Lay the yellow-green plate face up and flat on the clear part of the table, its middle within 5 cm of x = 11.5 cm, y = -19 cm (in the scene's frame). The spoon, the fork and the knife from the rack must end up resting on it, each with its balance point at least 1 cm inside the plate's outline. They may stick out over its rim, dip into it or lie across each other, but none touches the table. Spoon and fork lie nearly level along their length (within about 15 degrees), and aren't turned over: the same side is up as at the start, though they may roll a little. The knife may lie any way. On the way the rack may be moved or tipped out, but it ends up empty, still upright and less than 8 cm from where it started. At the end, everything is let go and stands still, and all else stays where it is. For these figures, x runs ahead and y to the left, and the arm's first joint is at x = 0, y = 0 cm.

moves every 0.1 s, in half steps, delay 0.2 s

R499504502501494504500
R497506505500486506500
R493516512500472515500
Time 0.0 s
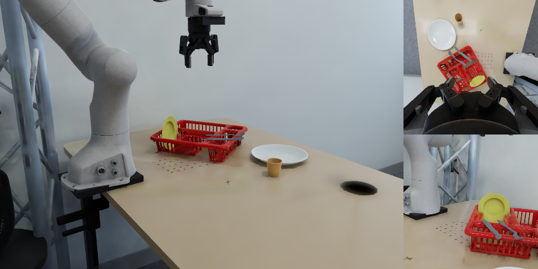C517 R498541581501600500421501439085e402460510

R487526520499462521500
R482538527499454527500
R480546536498452532500
R482550542498450533500
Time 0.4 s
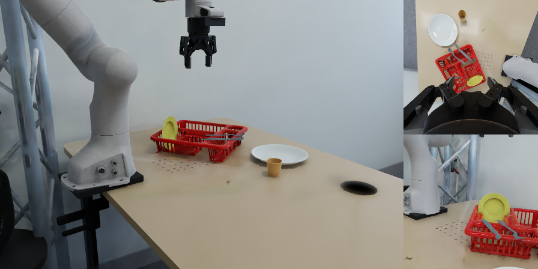C517 R497542582498600500429499430085e404459510

R482552544496450534500
R485552545496450534500
R484552543496450534500
R484550543496450534500
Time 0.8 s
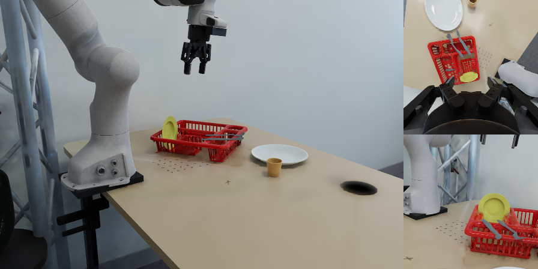C517 R493549586486599497449491414085e413456512

R484550541496450532500
R484550541498450532500
R482550542498450532500
R482550542498450532500
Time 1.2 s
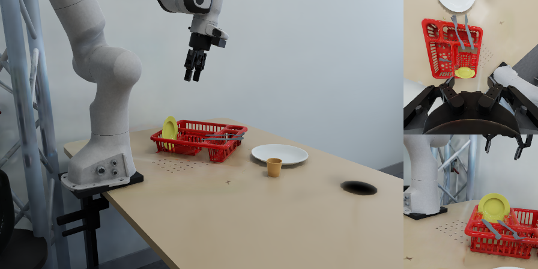C517 R490555591475597491474485405085e423453520

R482550542496452532500
R484550541496452532500
R484550541496452532500
R484552541496450534500
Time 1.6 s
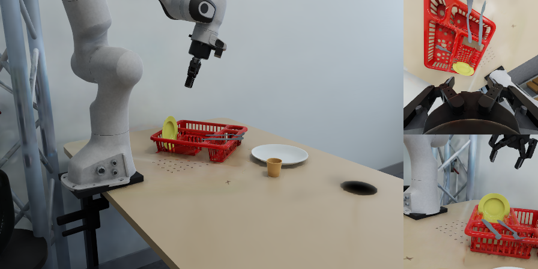C517 R487561595468593484497483402085e431452527

R484552541496450532500
R484552543496450532460
R482552544496450532460
R480552544496450532460
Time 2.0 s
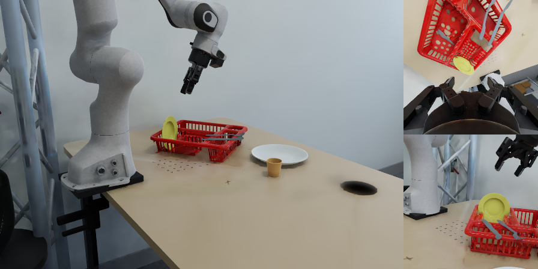C517 R484568600461588473527483405084e440452539

R480552544496450532468
R480552544495450530483
R482550542495452530493
R490538532495464522500
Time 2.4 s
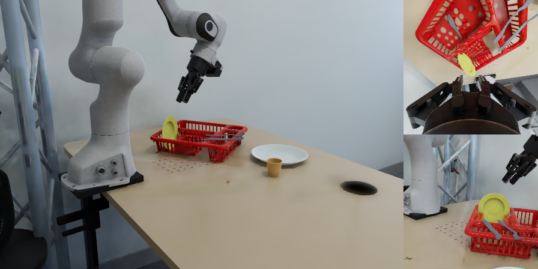C517 R481575605458583462552488415040e446455550

R494534526495468520500
R497530519494468518500
R498526517496468517500
R501524512495472514500
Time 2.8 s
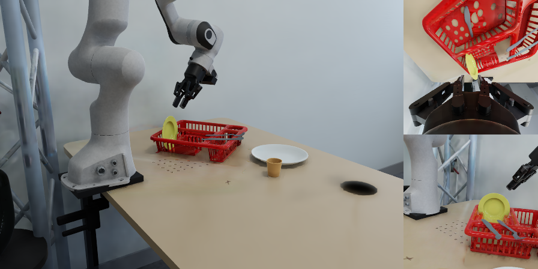C517 R478580610457578455567494426036e451459559

R503524510495472512500
R502522508493470514500
R502522508493468514500
R504520509493470512500
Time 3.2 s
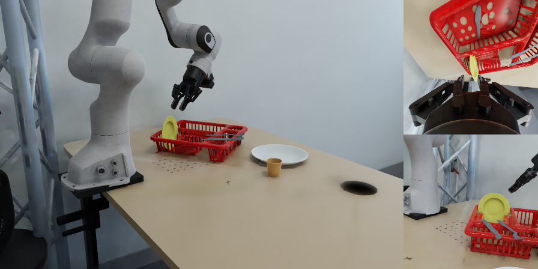C517 R477582612457576451574498433036e452461563

R504520509495472512500
R506518507495472512500
R507514502494478510500
R508510500494484508500
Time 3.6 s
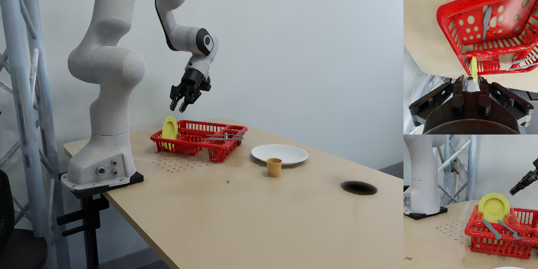C517 R476584614460573445583503444036e454464567

R508508500495490503500
R508508500495492503500
R508506498494492502500
R508506498494492502500
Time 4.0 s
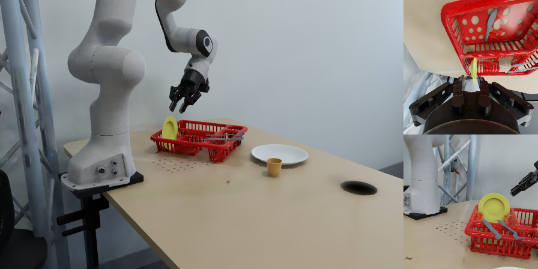C517 R476585614460572443585505448036e455465569

R506508498496494501500
R504508501
R502504501
hold
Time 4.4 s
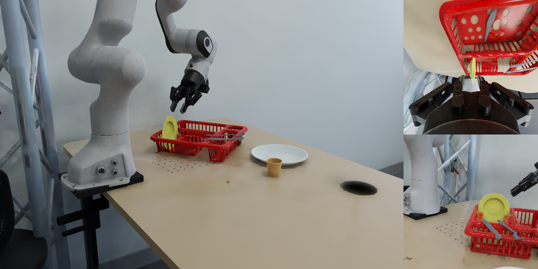C517 R477585614462571440587505450036e455466570

hold
hold
hold
hold
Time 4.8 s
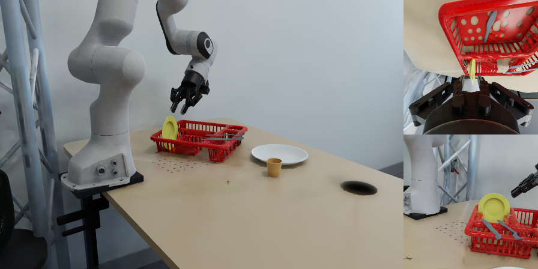C517 R477586614462570439587505451036e456466571

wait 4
R495506489
R493516479502502501500
R486528469502502501492
R480540462502502501492
R480538464502502501492
R484532469
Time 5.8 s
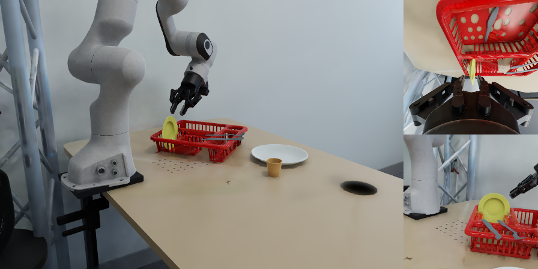C517 R476588612462569439587505451032e456466571

R491520480
R495514487
R496508493506502498500
R498506494506504498500
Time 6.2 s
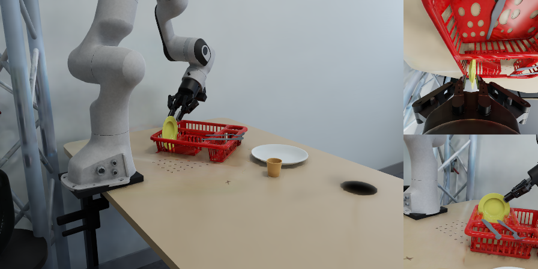C517 R474592609461568438587505451028e456466571

R498504494506504498500
R498504494
R498504492504502499472
R496502491504502499472
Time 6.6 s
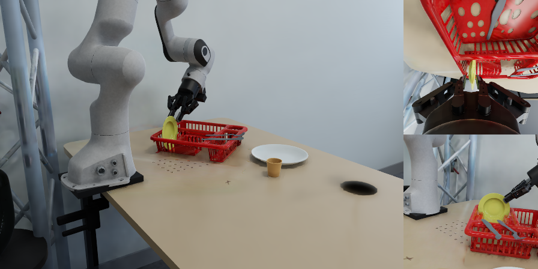C517 R474592609461569439587505451028e456466571

R496500493502502499474
R495498497502502499489
R496488501
R497480503
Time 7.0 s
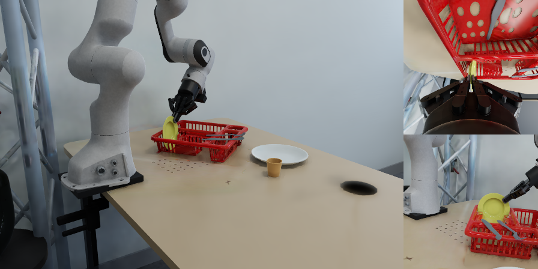C517 R474593607462570439587505451004e455466570

R495456503
R493434504
R489408505
R487390507
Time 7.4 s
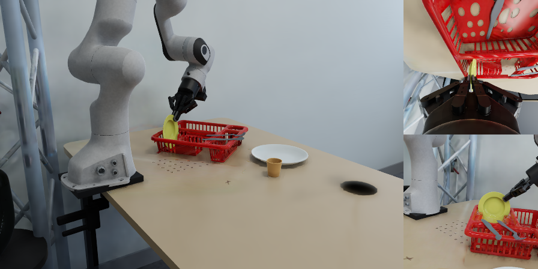C517 R474591608462570440587505451004e454464569

R490398509
R490410511
R492444510
R492470510
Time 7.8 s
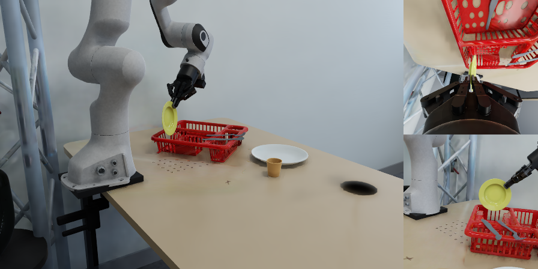C517 R473577607463571440587505452004e450460563

R492490510497504505496
R492498508497504505496
R492498508497504505496
R492498510497504505496
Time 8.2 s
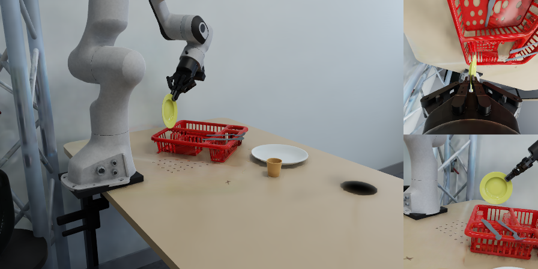C517 R473572608464572441588505452004e448459560

R494498510497504505496
R497500511
R501502510
R502504508
R502506506
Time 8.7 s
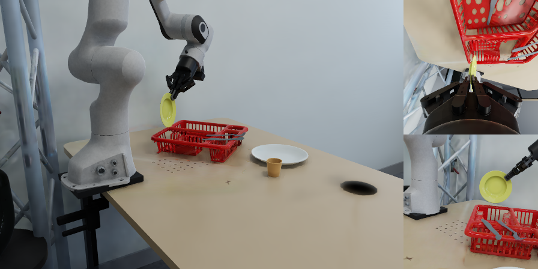C517 R472571608461571441587506451004e449459560

R501504504
hold
hold
hold
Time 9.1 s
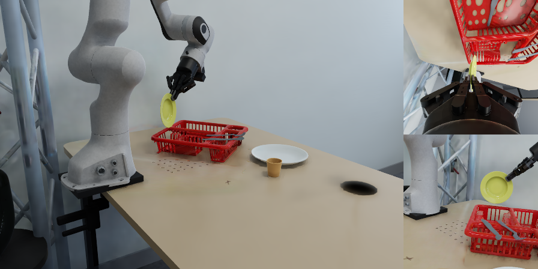C517 R472572609461570440587506450004e450459561

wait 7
R506498492496506499496
R513498488491512498496
R532498473483524496496
R551500464474534496496
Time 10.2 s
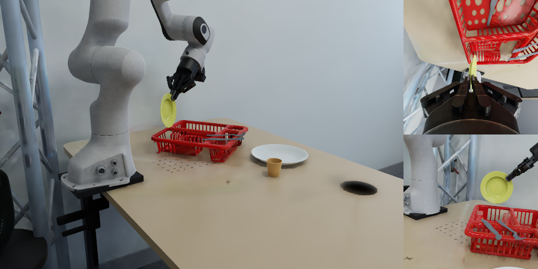C517 R472572609460569440586505449004e450460561

R568504451470538497496
R579510445471538499496
R574514450475532498496
R571514447475530498496
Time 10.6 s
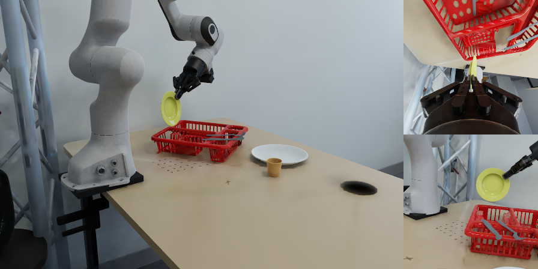C517 R478570602452564439577497436004e453461561

R567512441474528496496
R565508442474526496496
R567508433474526496496
R569508424472526497496
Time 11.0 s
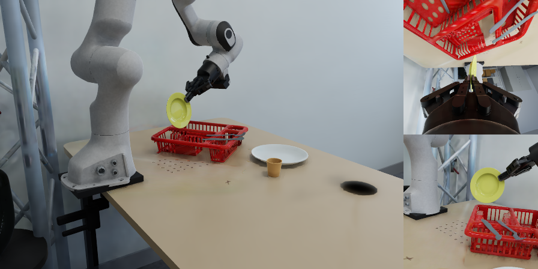C517 R487571594442557442564489424004e459463562

R565508425472522497496
R563508417472522497496
R561508416470524495496
R556508419472522495496
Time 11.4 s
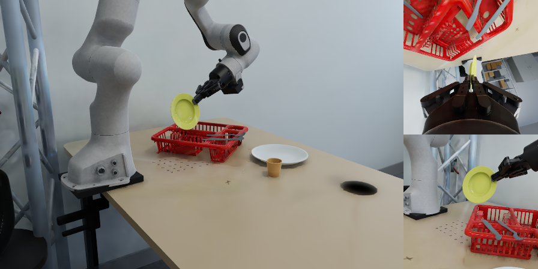C517 R494570584433551446551479417004e464465562

R554506414472524497496
R551506408470524497496
R545506412472522497496
R542506408470522497496
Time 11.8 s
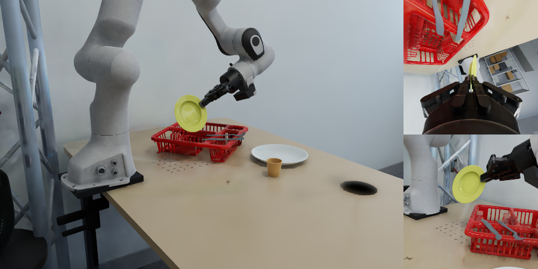C517 R501570573426546451538469413004e469467560

R539506405470524497496
R535506410472522497496
R531506405470522497496
R528504400470524497496
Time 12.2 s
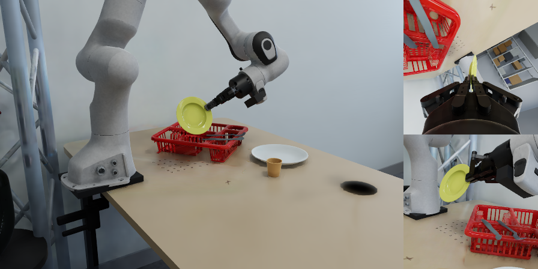C517 R505570561419541458524458413004e473468558

R523504407471522499496
R519504404471522499496
R515504399471524499496
R511504406473520499496
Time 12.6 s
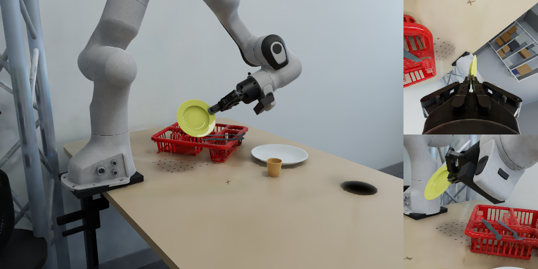C517 R507570548414538466510447416004e477469554

R505504401471522499496
R499504399471524499496
R496504406473522499496
R487504402471524499496
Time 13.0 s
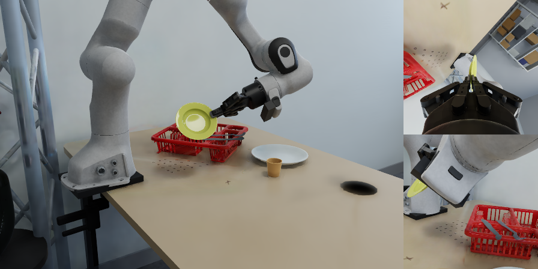C517 R509571536410536475497438422004e480470551

R482504397471524499496
R480504408473520501496
R475512405471524499496
R471520404469528500496
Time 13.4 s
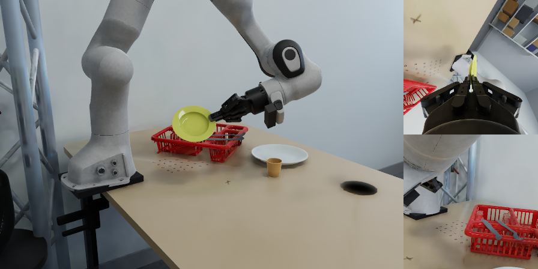C517 R508570526408534483486430430004e481470547

R478522423473520499496
R475534428473524499496
R474544432468528498496
R474564441467534498496
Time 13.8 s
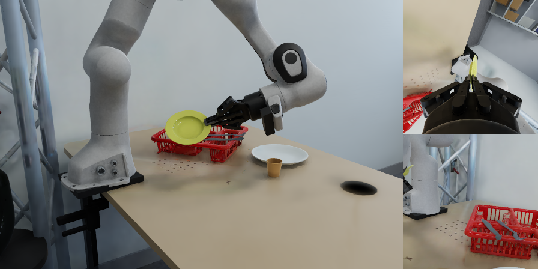C517 R504571514406533494476422443004e483471543

R476578448464538497496
R482592461464542497496
R486598471464542497496
R493602481464542497496
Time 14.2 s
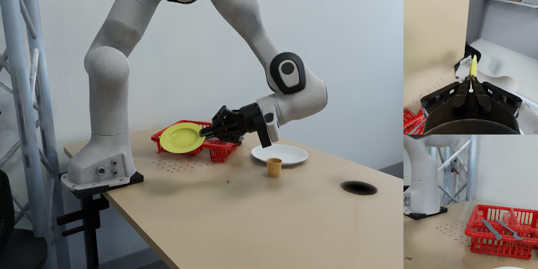C517 R501578506407535507465414463004e487474540

R496600485464540497496
R497594488464538497496
R499584488468534498496
R498570486473528499496
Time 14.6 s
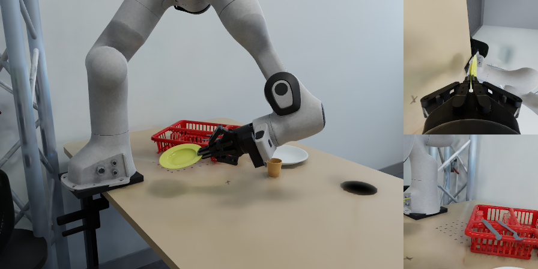C517 R500592505410539522458410487004e493480538

R498548486481518499496
R498540486483514498496
R500536485483514496496
R501534487483514496496
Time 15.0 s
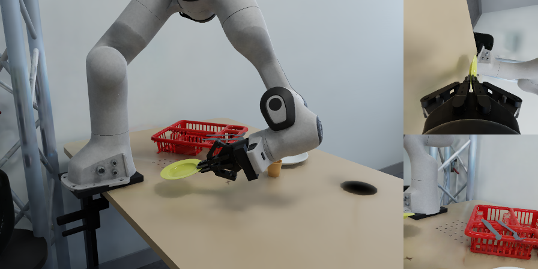C517 R500601505414542529457410502004e497484537

R498532486485514498496
R496532485487512497496
R494526485489508499496
R494526485491506498496
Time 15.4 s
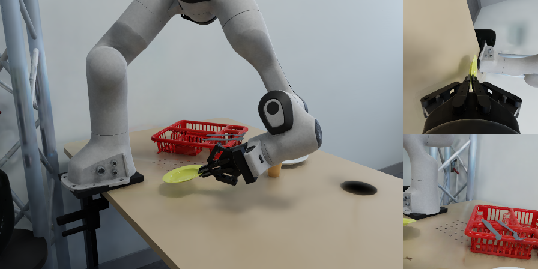C517 R501604505417544533457411512004e498486537

R494526485491504498496
R494524485493502498496
R494522485493500498518
R493520487495500497518
